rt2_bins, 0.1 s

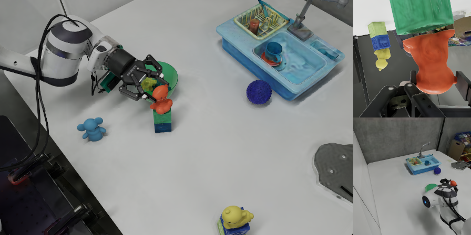R 562 15 176, 21 -95 -22, 96 16 22, 57. Camera 251 -391 826, 37 40 -84, 74 -68 0

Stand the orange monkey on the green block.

0 128 128 128 128 128 128 204
